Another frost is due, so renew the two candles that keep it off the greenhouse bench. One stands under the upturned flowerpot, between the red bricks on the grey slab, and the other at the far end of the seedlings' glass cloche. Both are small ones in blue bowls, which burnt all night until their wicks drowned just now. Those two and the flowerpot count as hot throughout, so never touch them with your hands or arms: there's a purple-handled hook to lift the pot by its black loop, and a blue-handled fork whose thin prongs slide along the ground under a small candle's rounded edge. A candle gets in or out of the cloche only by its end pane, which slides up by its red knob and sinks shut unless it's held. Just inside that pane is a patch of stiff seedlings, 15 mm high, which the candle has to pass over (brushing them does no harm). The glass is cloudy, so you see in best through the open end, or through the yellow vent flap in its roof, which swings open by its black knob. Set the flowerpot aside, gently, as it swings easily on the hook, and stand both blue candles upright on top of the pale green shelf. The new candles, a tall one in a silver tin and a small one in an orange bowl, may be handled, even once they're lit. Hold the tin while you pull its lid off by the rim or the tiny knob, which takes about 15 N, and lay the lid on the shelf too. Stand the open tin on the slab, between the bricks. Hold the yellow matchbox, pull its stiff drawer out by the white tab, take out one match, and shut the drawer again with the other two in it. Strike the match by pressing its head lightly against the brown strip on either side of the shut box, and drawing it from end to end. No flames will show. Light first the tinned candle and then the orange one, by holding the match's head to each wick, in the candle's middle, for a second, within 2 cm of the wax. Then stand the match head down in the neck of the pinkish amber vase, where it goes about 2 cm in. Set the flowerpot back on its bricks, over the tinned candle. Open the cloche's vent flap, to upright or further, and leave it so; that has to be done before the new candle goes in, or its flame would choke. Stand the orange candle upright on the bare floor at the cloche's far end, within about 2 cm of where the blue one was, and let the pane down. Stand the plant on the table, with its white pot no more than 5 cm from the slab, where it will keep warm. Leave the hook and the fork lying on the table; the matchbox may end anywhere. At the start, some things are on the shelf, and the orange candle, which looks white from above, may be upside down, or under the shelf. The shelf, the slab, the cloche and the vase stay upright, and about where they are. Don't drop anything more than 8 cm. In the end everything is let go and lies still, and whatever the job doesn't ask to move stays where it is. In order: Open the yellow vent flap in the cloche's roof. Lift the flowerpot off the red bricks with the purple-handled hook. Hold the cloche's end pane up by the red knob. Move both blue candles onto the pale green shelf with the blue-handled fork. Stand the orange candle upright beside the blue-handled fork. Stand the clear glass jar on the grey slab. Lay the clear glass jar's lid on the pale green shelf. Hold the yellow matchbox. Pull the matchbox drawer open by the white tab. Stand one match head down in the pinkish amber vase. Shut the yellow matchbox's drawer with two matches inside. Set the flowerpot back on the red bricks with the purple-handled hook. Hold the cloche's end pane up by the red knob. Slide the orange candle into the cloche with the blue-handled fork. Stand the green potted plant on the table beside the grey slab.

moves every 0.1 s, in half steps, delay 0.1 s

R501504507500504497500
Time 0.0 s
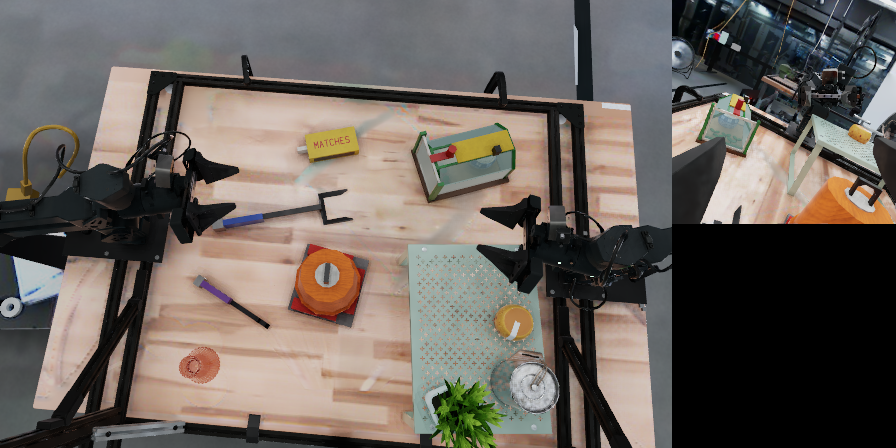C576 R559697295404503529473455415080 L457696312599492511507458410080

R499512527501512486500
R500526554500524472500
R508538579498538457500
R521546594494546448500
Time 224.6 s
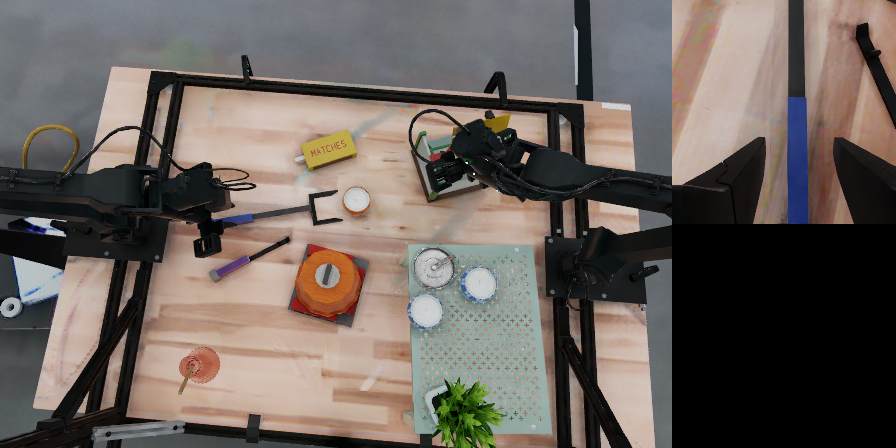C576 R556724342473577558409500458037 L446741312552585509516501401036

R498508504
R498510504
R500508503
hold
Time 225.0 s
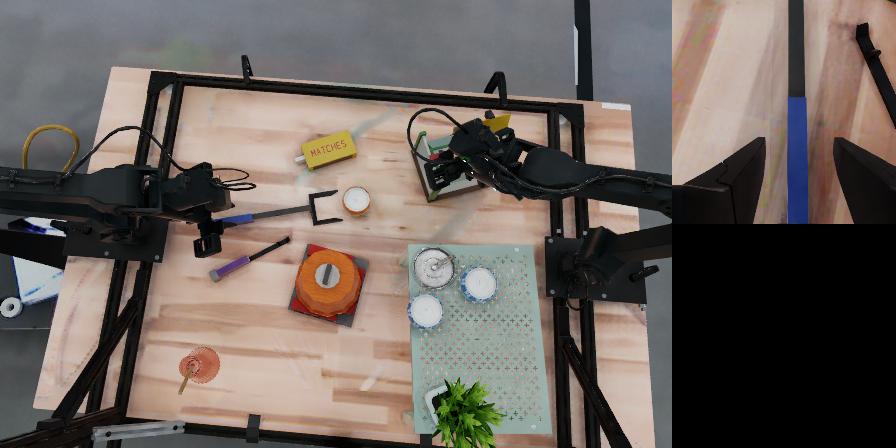C576 R556725343473577558409500458037 L446741312552585509516501401036

hold
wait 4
L507516502
L514528501
L511522501
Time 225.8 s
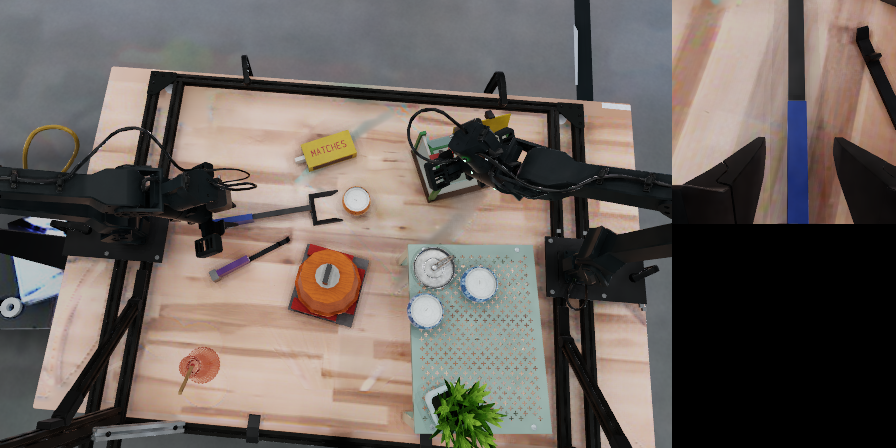C576 R556725343473577558409500458037 L447742312554584509516501401036

L508520501
L508520501
L508520501
L506514501
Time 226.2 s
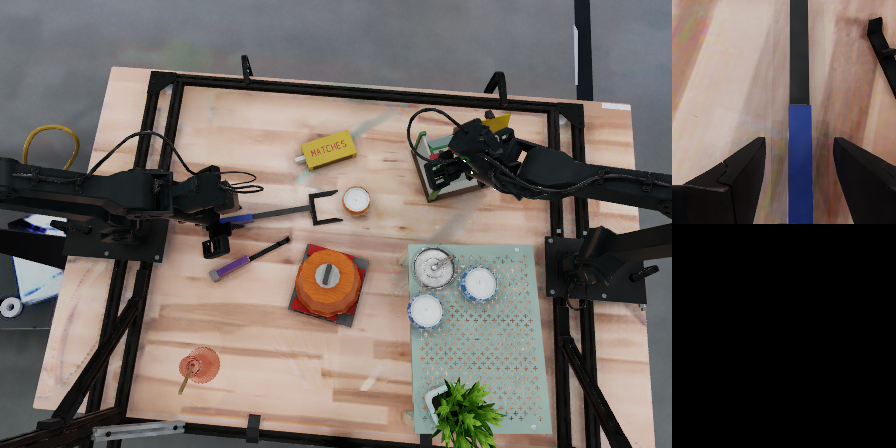C576 R556725343473577558409500458037 L449747312553585509516501401036

L504512499
L504510499
L503510500
L503510500
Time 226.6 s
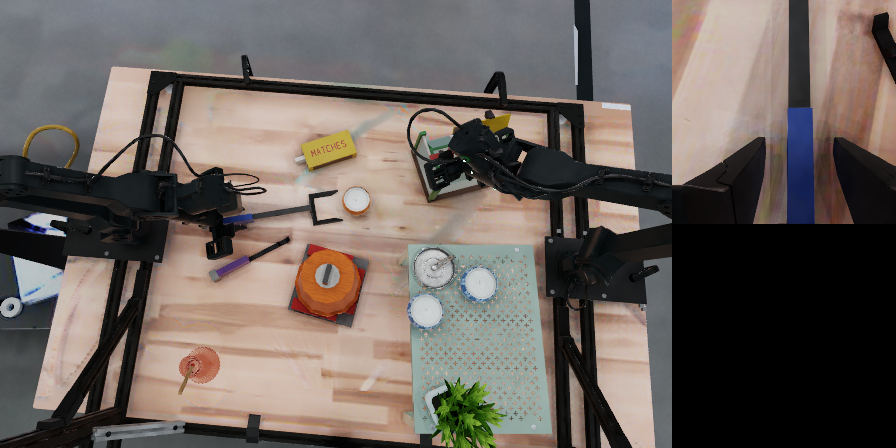C576 R556726343473577558409500458037 L450749312552585509516501401036

L504510502
L506510501
L504508499
L500504500
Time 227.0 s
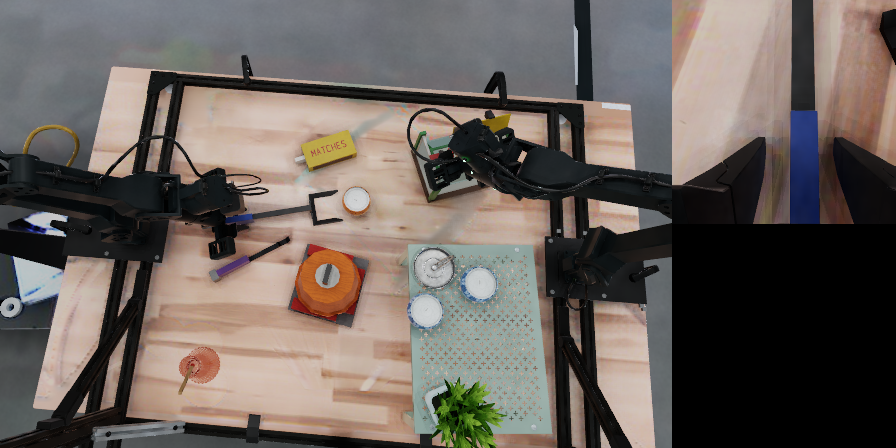C576 R556726343473577558409500458037 L451751313552585509516501401036

hold
hold
hold
hold
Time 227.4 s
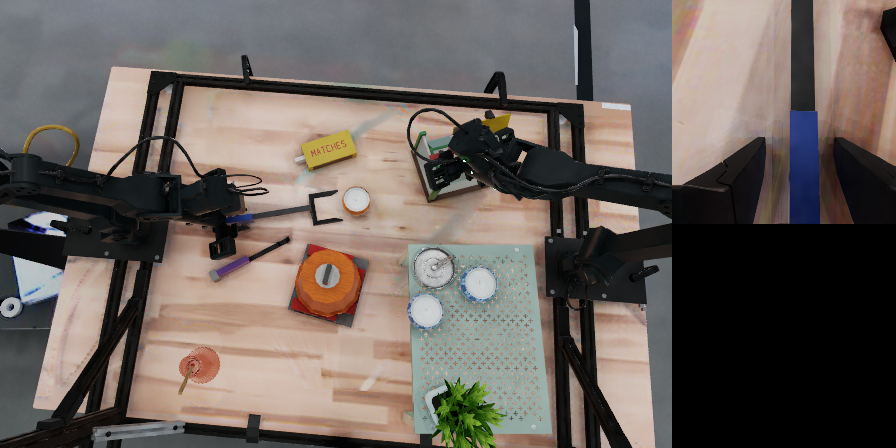C576 R556726343473577558409500458037 L451751313552585510517501401036

R497500500500500500471 L502498499500500500464
R499500498500500500471 L500500500500500500464
R500498500500500500483 L500500500500500500477
R500500500500502500492 L499500498500500500488
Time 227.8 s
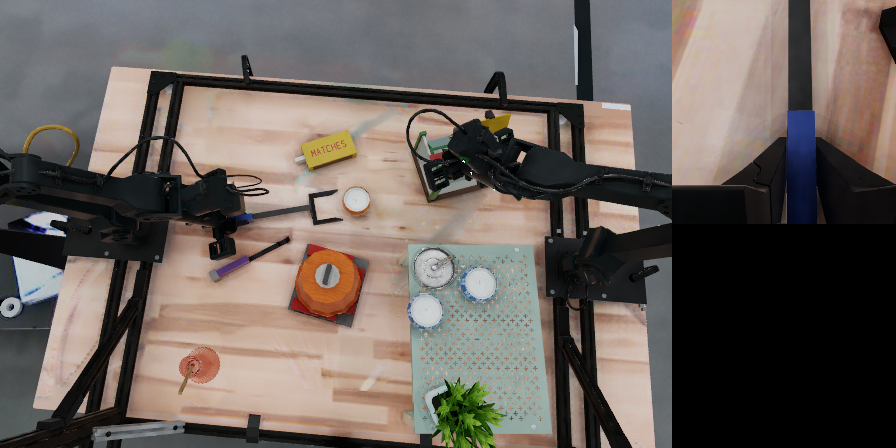C576 R556726343473577558409500458017 L451751313552585509516501401013

R500500500500502500492 L500500500500500500488
R500500500500500500492 L500500500500500500488
R500486500 L502494499500500503490
R500476500 L503488497499500506490
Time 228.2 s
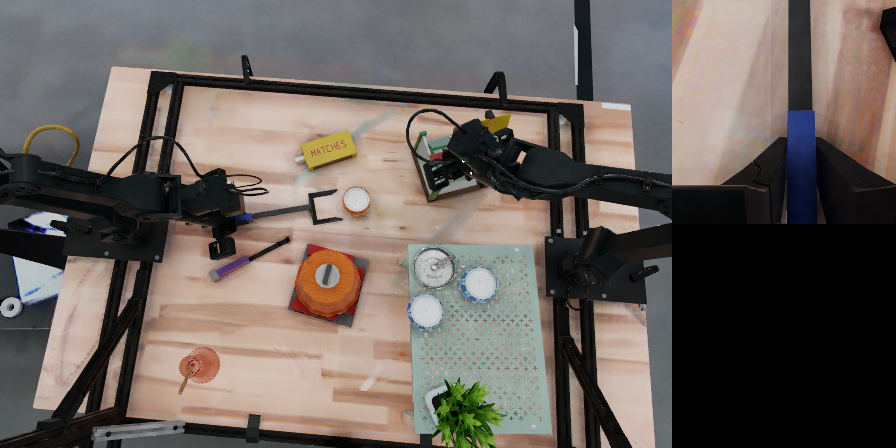C576 R556725343473577558409500458017 L451751313552585509516501401013

R500472500 L507484496499500506490
R500472500 L513492500
R500470500 L520500502
R500470500 L523504502
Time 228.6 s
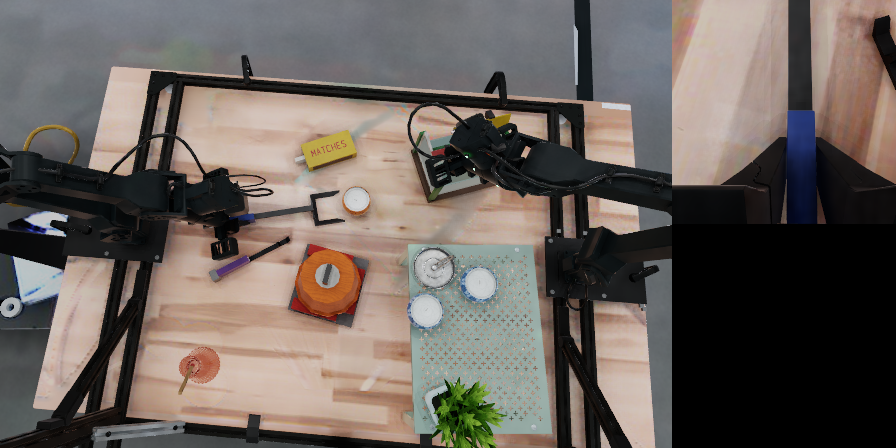C576 R556720343474577558409501458017 L452749312549587509516501401013

R500474500 L518502503
R500474500 L517502502
R500472500 L518500503
R500468500 L521500503
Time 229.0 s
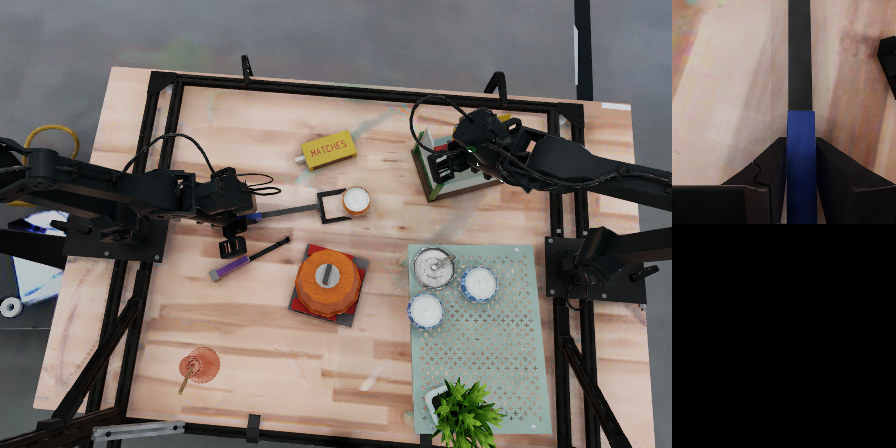C576 R556714343474577558409501458017 L456750313549587509517501401013

R500474500 L517500502
R500474500 L518500503
R500472500 L522498505
R500470500 L524498504
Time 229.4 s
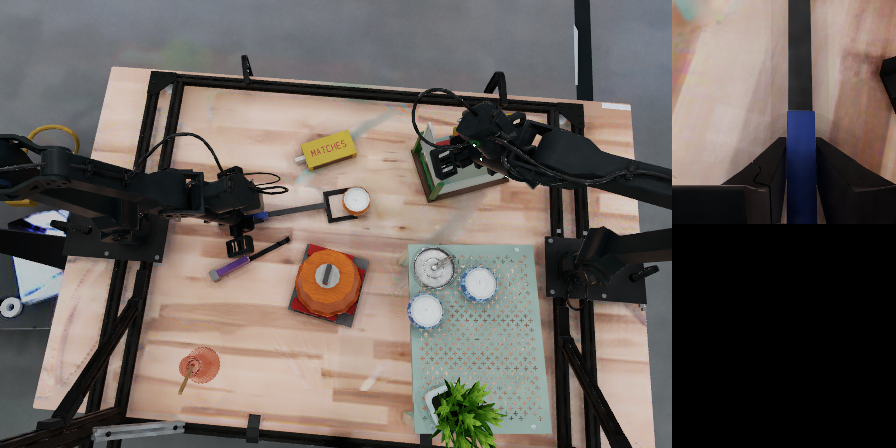C576 R556709343474577558409501458017 L460750314549587509517501401013

R500482500 L527498504
R500494500 L529498504
L521498503
L518500503
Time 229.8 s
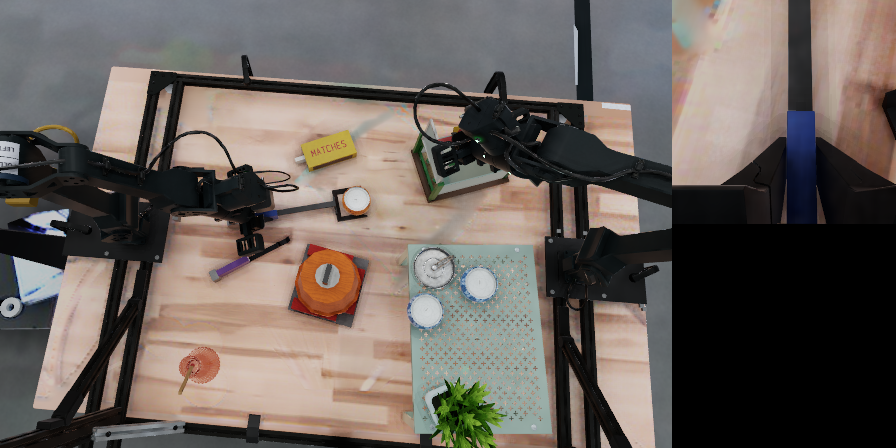C576 R556707343473577558409500458017 L465750314549587509517501401013

L520498502
L517496502
L514492501500502497490
L506482501499500496490
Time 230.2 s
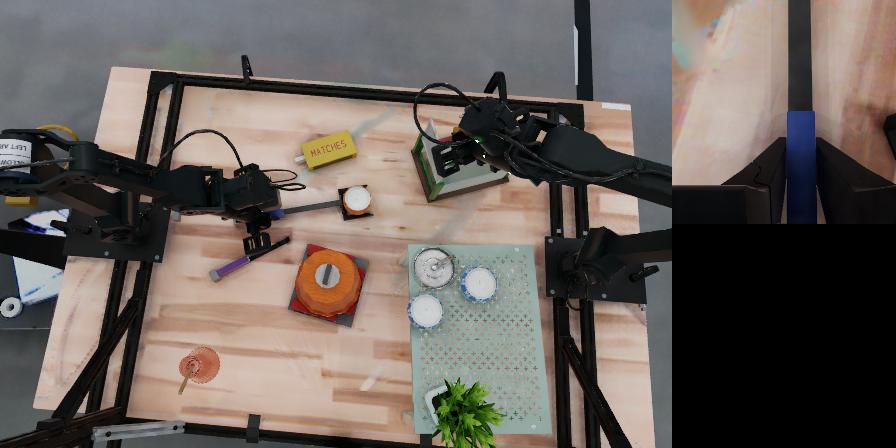C576 R556707343473577558409500458017 L467750315549587509517501401013

L501472502501500494490
L503468500
L513476503
L522484508500498497490
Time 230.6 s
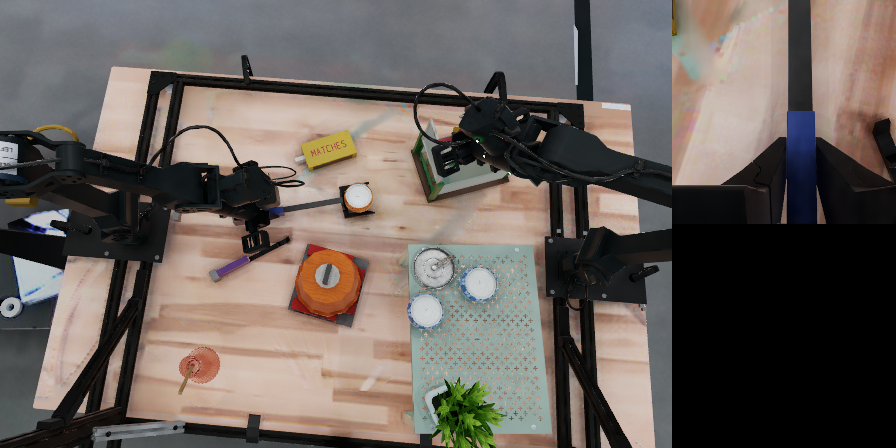C576 R556707343473577558409500458017 L468746315551586509516501401013

L529484510
L522488508500498497490
L525490508
L526496510500496500490
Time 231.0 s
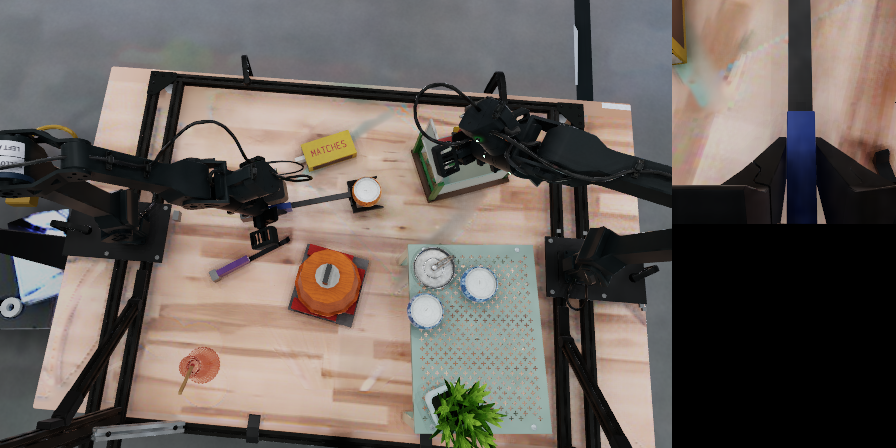C576 R556707343473577558409500458017 L472744316552585510518501402013

L532494510
L530494511500496497490
L530494511
L529496513
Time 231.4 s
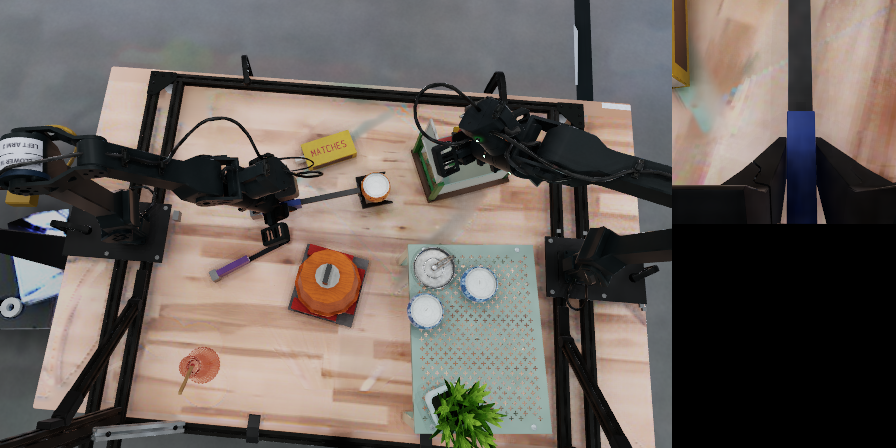C576 R556707343473577558409500458017 L478743318552585511520501402013

L526496510502498499490
L522496508
L524494507499498498490
L522494508
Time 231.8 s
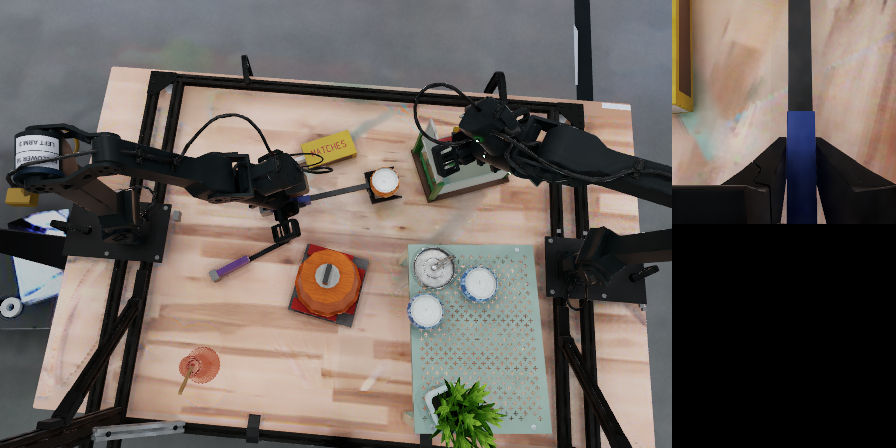C576 R556707343473577558409500458017 L483743320552585512521501402013

L519496508500498500490
L517496504
L515496506502498499490
L515496506
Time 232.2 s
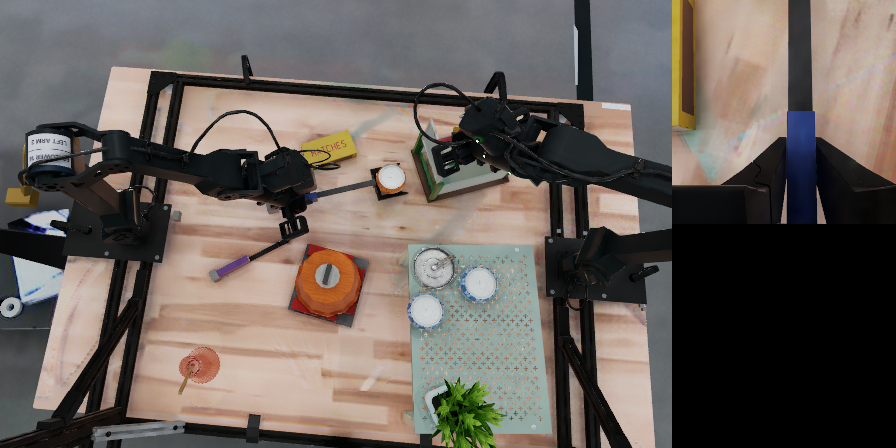C576 R556707343473577558409500458017 L486743322551585512522501403013

L514496504
L515494503499498498490
L511496504
L511498504
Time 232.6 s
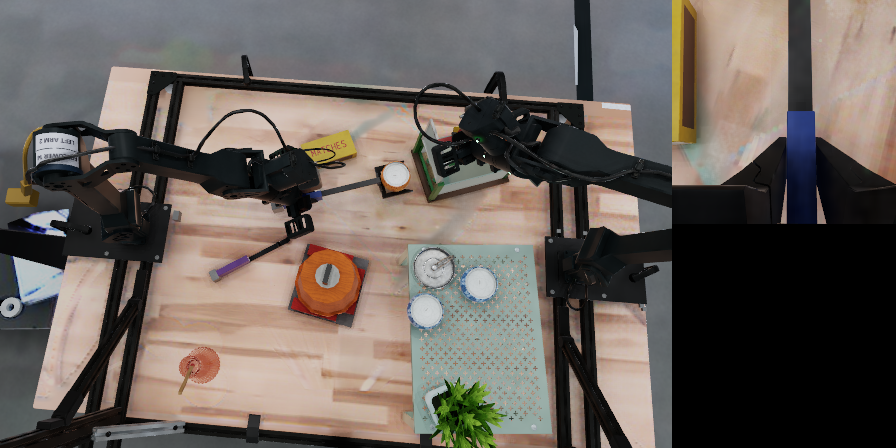C576 R556707343473577558409500458017 L488743322551585513523501403013

L507498502
L507496502
L510496502
L513496503
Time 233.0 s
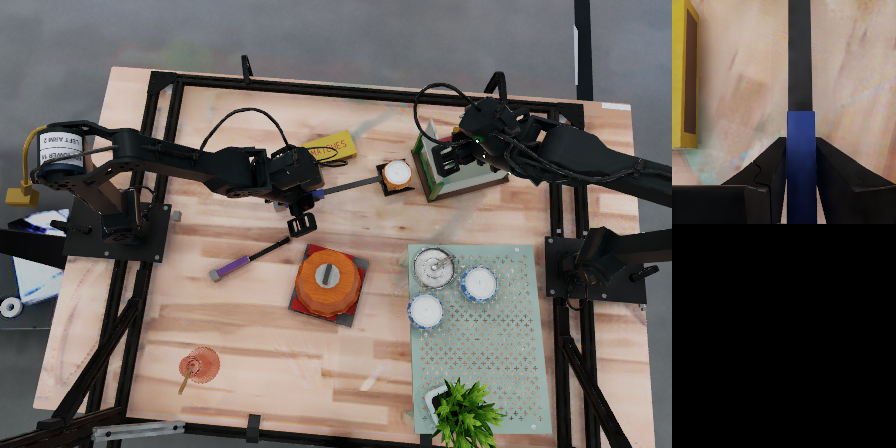C576 R556707343473577558409500458017 L489743323551585513524501403013

L511496504502498499490
L511496504
L510496502
L511496504
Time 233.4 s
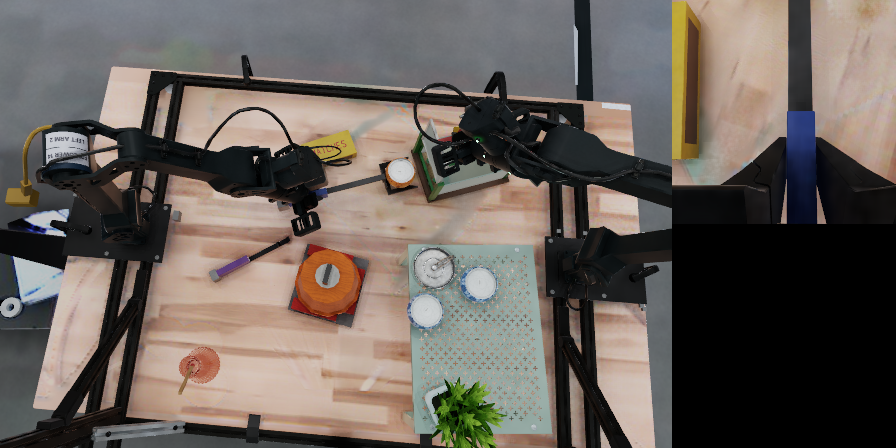C576 R556707343473577558409500458017 L491743324551585514525501403013

L510496502
L506498501
L506496501
hold
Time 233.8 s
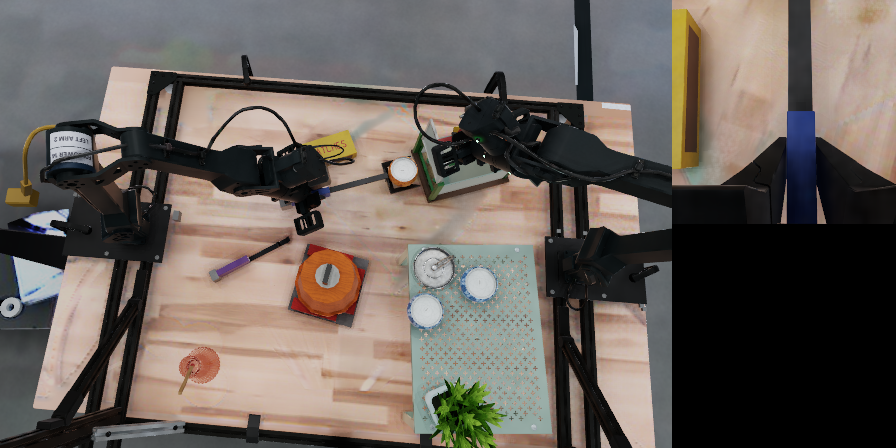C576 R556707343473577558409500458017 L492743324551585514525501403013

L503496500
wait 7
L528498508
L555496517
L572494521499498498490
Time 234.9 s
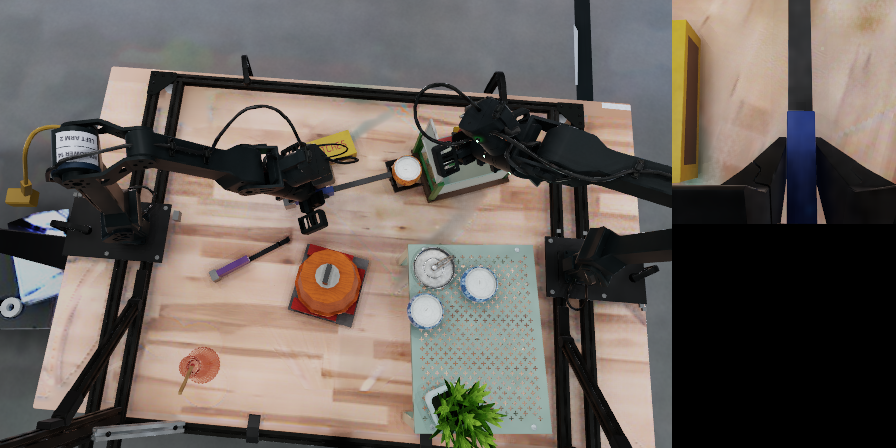C576 R556707343473577558409500458017 L498742326552584514525501403013

L547498516
L548498515
L560498516
L571496520
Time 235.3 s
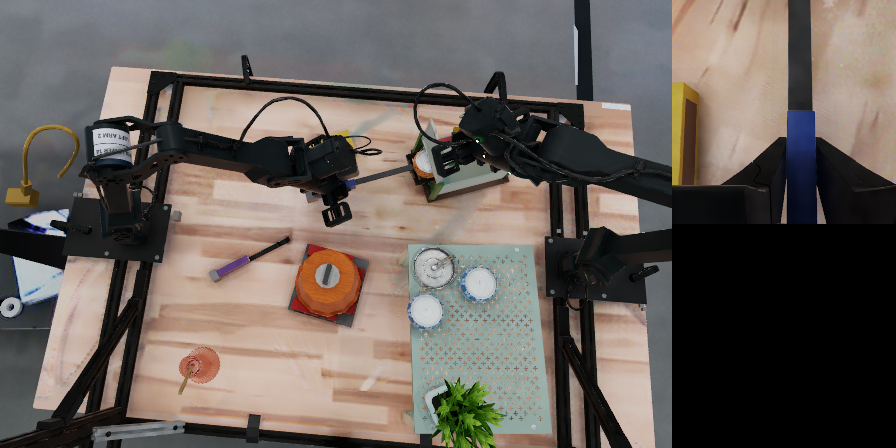C576 R556707343473577558409500458017 L507742328551585514526501403013

L549494512
L549496512
L561496514
L571494520
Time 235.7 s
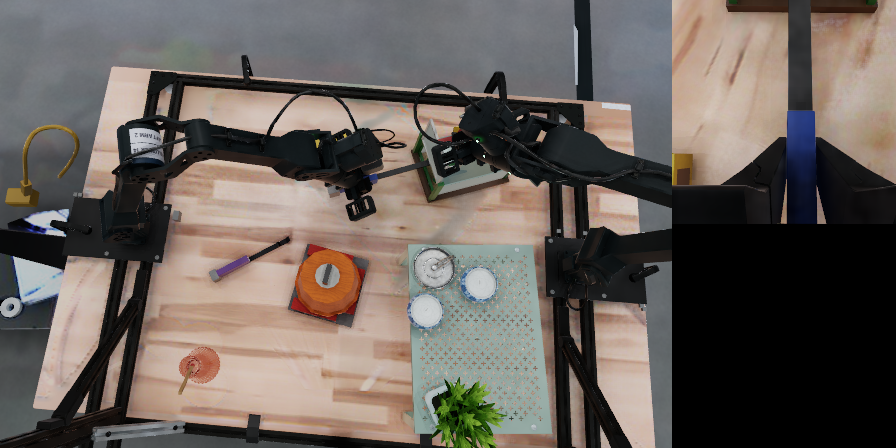C576 R556707343473577558409500458017 L519742331551585514526501403013

L544496513
L546500512
L560498516
L547496513
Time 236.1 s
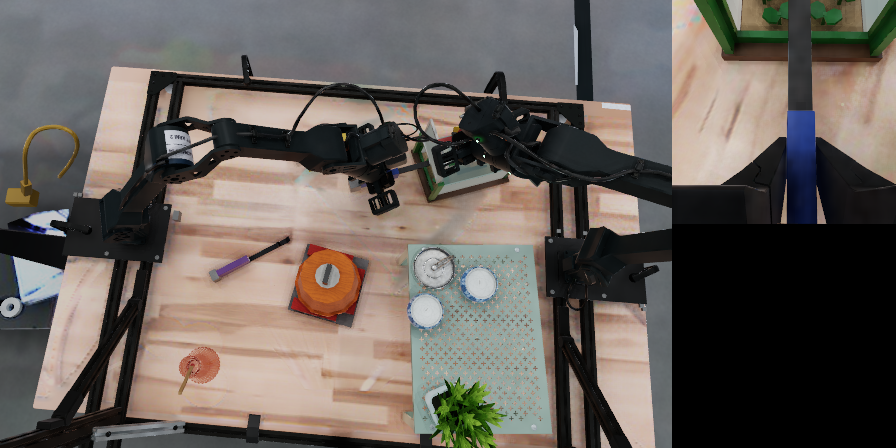C576 R556707343473577558409500458017 L530742334551585514526501403013

L530502509
L528508508
L521514506500500503490
L511520504
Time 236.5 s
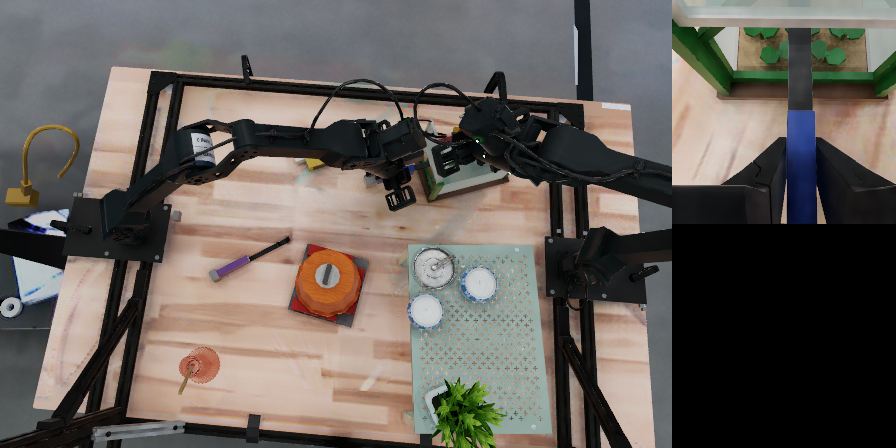C576 R556707343473577558409500458017 L537743336551585514526501403013

L506522501498500504490
L504516499498502504490
L501512502498502504490
L500510500
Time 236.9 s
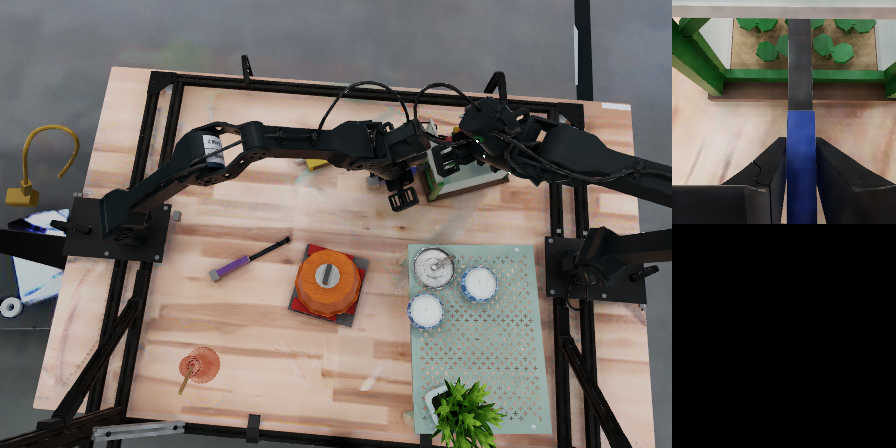C576 R556707343473577558409500458017 L538747336549586513526500403013

L500508500
L502504499
L493502498
L483502496
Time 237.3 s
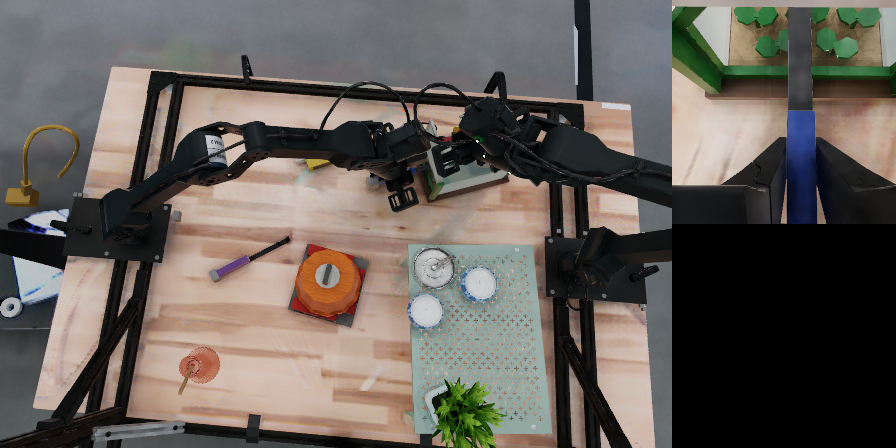C576 R556707343473577558409500458017 L537748337548587513525500403013

L474504493
L470504491
L470504491
L470502491501500502490
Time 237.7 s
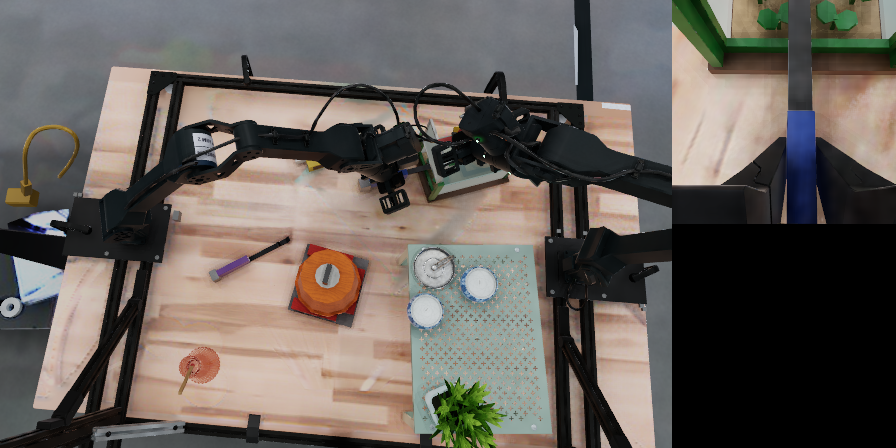C576 R556707343473577558409500458017 L533748335548587513525500403013

L479502494
L489498496
L492488499
L490480498
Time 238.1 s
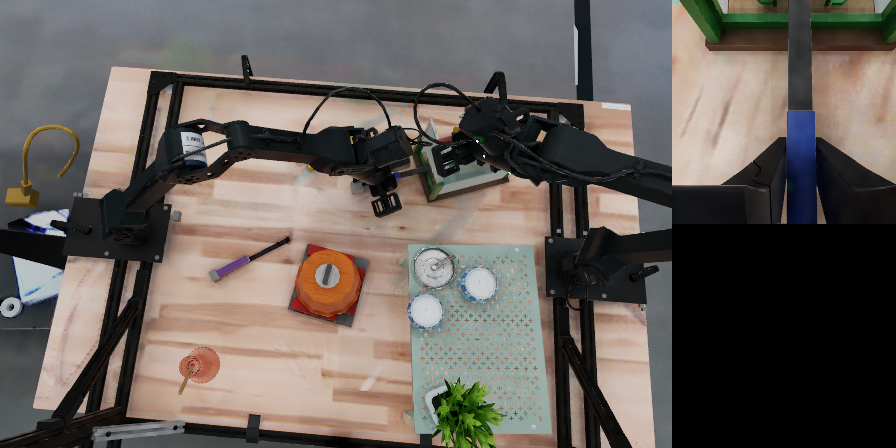C576 R556707343473577558409500458017 L529747334548587513525500403013

L490474498500500497490
L487472497502500496490
L475482495
L465490490
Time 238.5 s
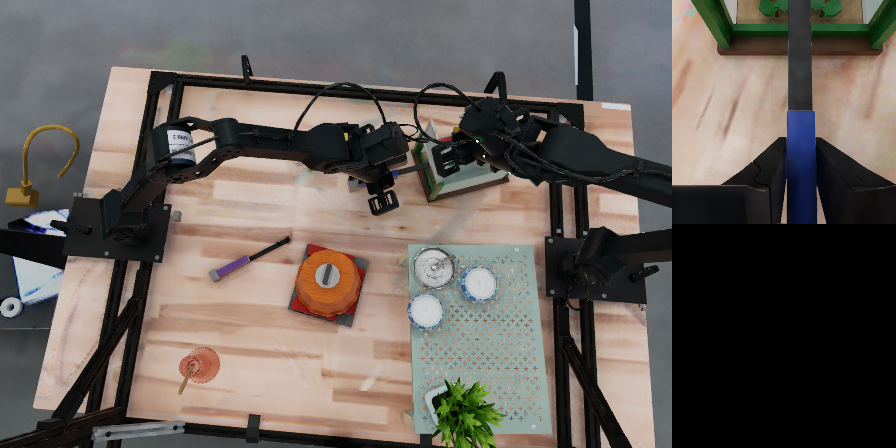C576 R556707343473577558409500458017 L526741333550586513525501403013

L446502485
L434506482
L431508482498500501490
L431506482
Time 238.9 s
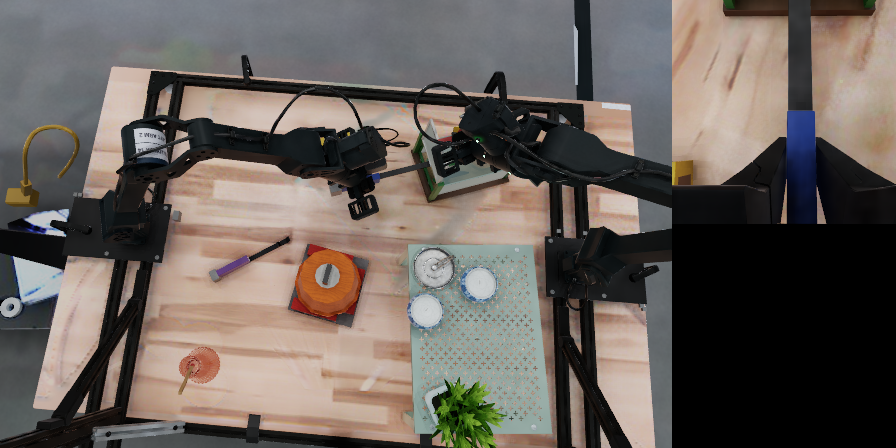C576 R556707343473577558409500458017 L516741331550586513525501403013

L429504480
L434506482
L454506488
L464504491
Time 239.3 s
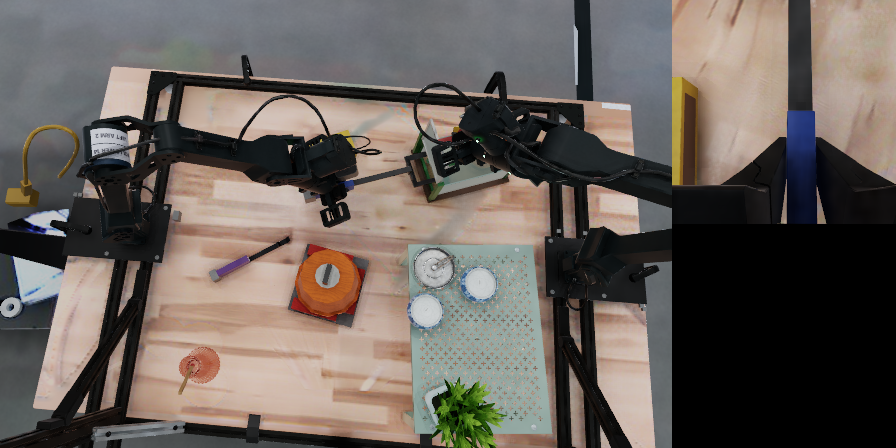C576 R556707343473577558409500458017 L503742327550586513525500403013

L465504490
L467504491
L472504494
L478502495
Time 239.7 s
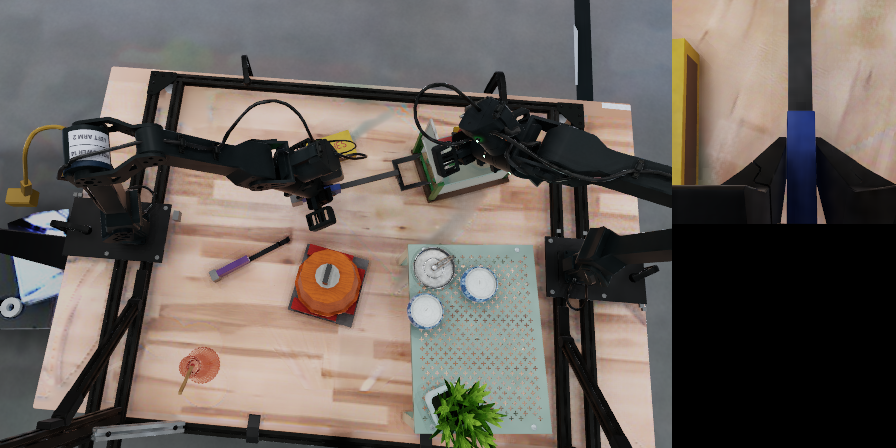C576 R556707343473577558409500458017 L497742325550586513525500403013

L482504494
L486502496
L487502497
L487502497
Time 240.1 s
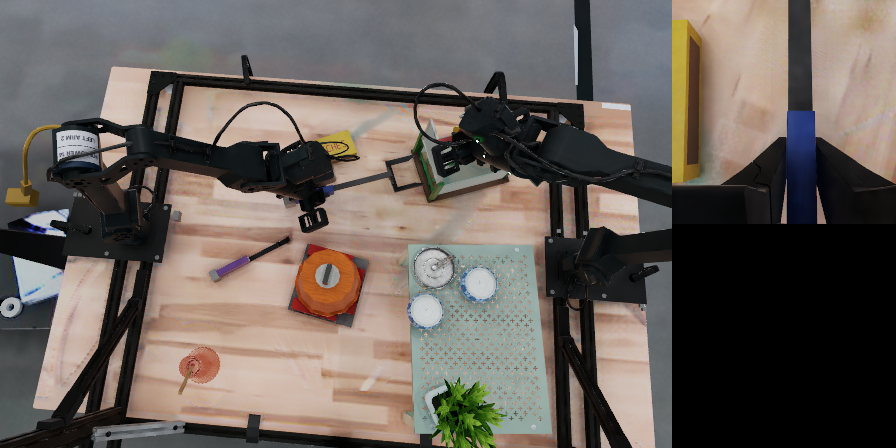C576 R556707343473577558409500458017 L493742325550586513525500403013

L487502497
L490502498
L492502499
L494502499
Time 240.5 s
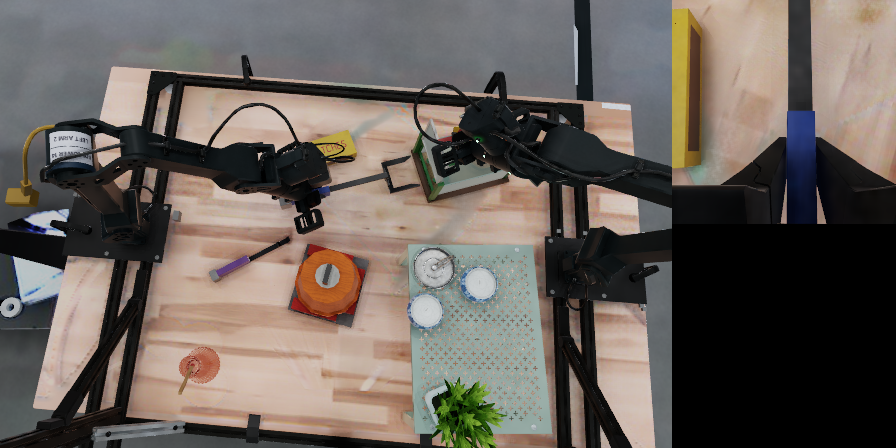C576 R556707343473577558409500458017 L492742324550586513525500403013

hold
hold
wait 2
R498512501 L499510496
R497524500 L499520493
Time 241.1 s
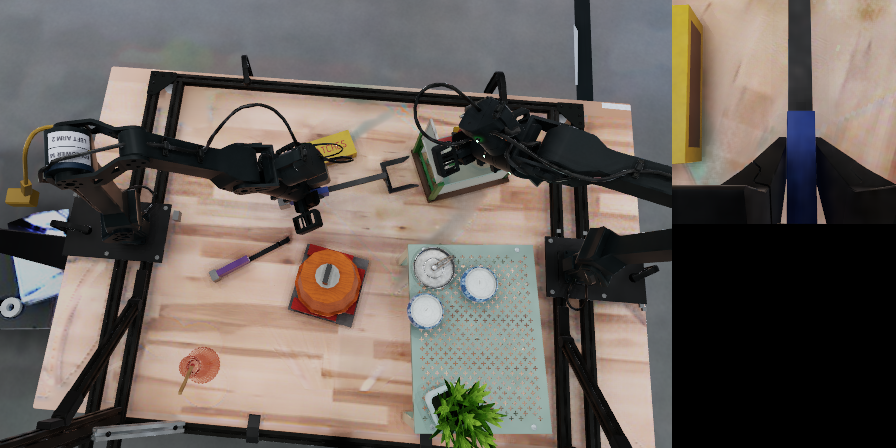C576 R556707343473577558409500458017 L491742324550586513525500403013

R498530501 L499524493500500497490
R498518501 L499514496
R500520500 L500510497
R498522501 L502510499
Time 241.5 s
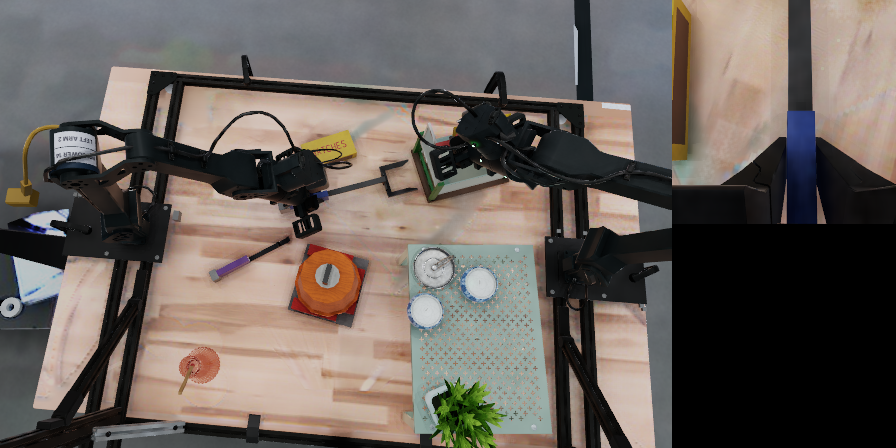C576 R556712343473577558409501458017 L491746323551585513525500403013

R500526500 L500514500
R500522500 L500512500
R498524501 L500510500
R498520501 L502510499
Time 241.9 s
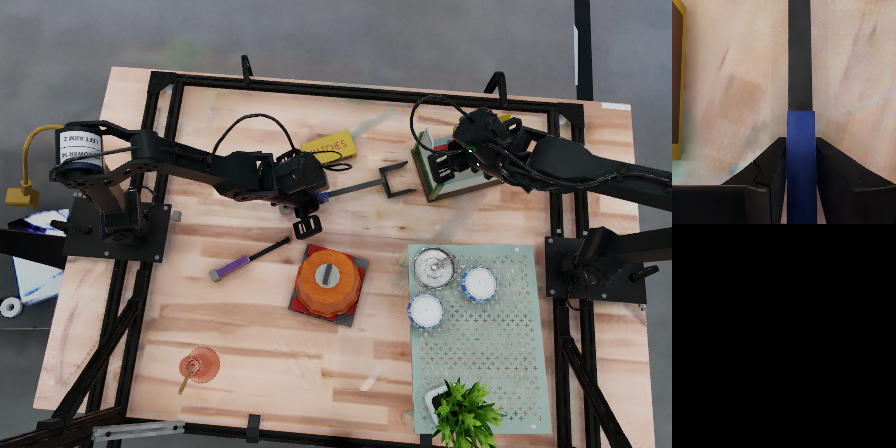C576 R556716343473577558409500458017 L491748323551585513525500403013

R500518500 L500510500
R500512500 L500508500
R501510502 L500506500
R500512500 L500504500
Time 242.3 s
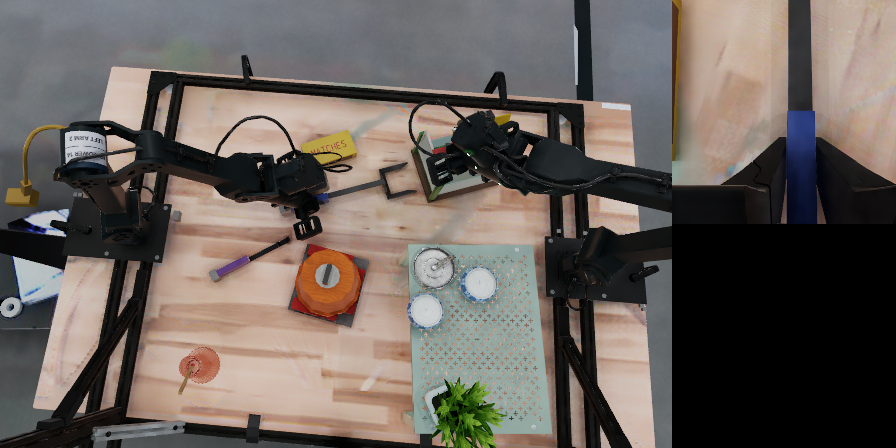C576 R556719343473577558409500458017 L491750323551585513525500403013

R500514500 L500504500
R500512500 L497506500
R500512500 L500504500
R500510500 L500504500
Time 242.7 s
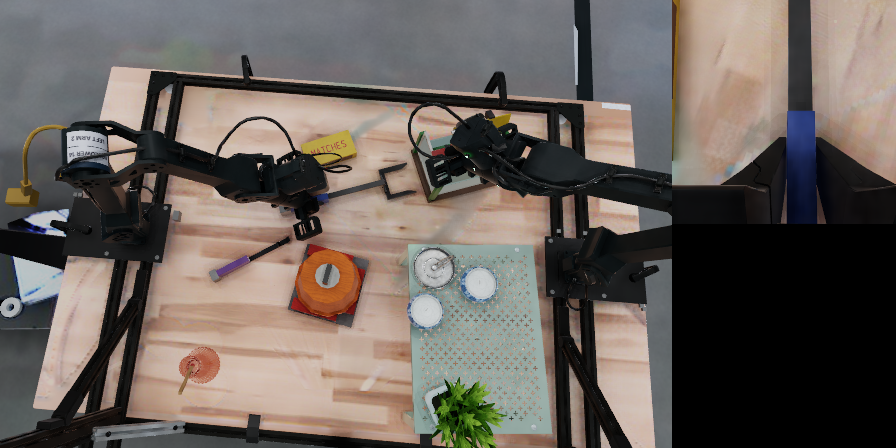C576 R556721343473577558409500458017 L491750323551585513525500403013

R500510500
R500512500 L500504500
R500512500 L500506500
R500508500 L500504500
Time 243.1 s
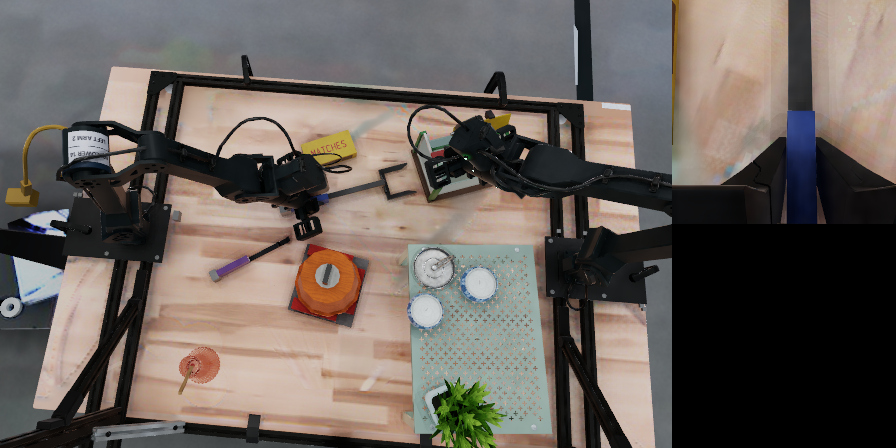C576 R556723343473577558409500458017 L491751323551585513525500403013

R500508500
R500510500
R500512500
R500512500
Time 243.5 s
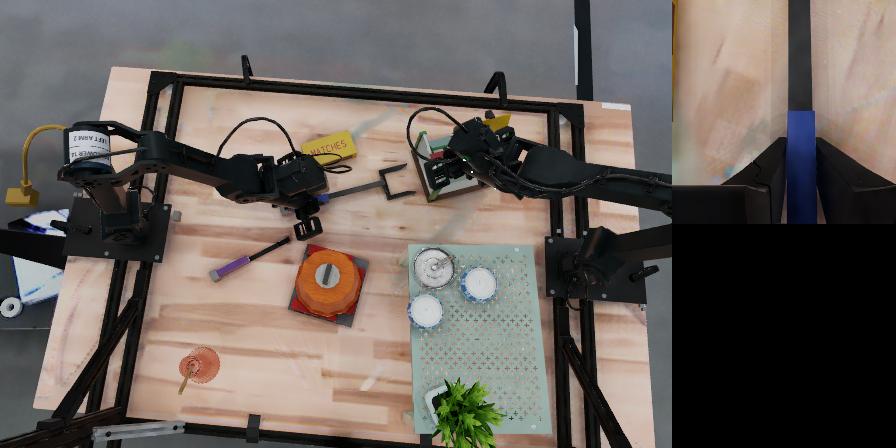C576 R556724343473577558409500458017 L491751323551585513525500403013

R500508500
hold
hold
hold
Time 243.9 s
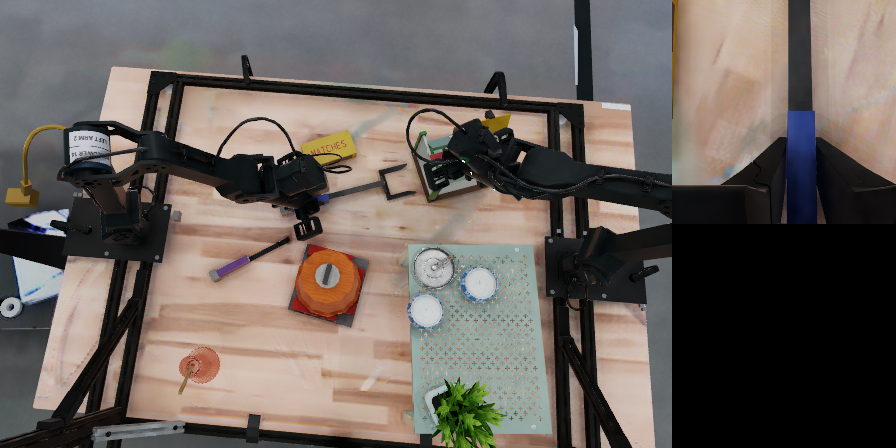C576 R556725343473577558409500458017 L491751323551585513525500403013

hold
R500500500500500500540
R500500500500500500540
R500500500500500500540
R500500500500500500534
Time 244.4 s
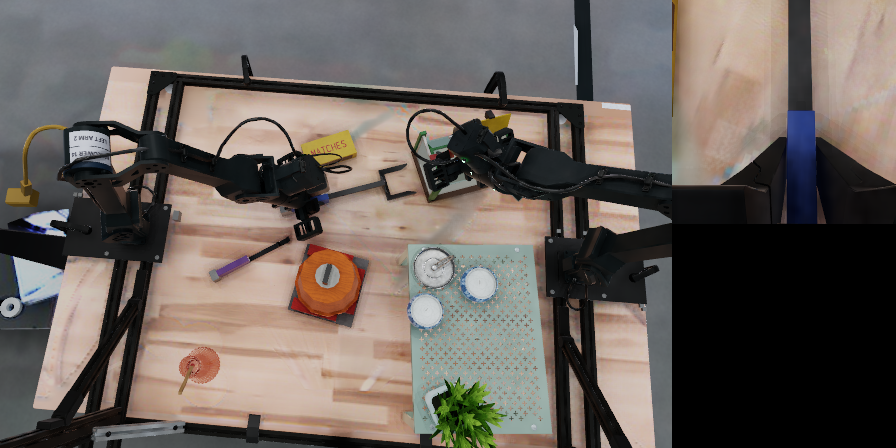C576 R556725343473577558409500458059 L491751323551585513525500403013

R500500500500500500521
R500500500500500500510
hold
hold
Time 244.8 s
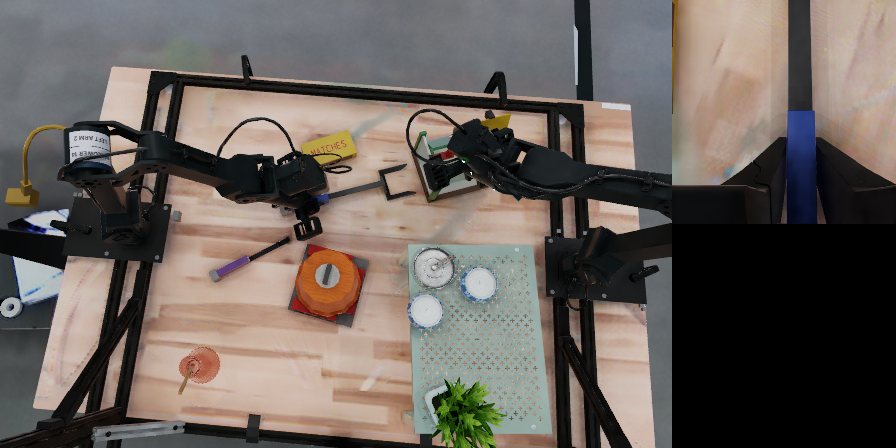C576 R556725343473577558409501458079 L491751323551585514525500403013

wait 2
R503490495
R505480488
R505478488
R504476489
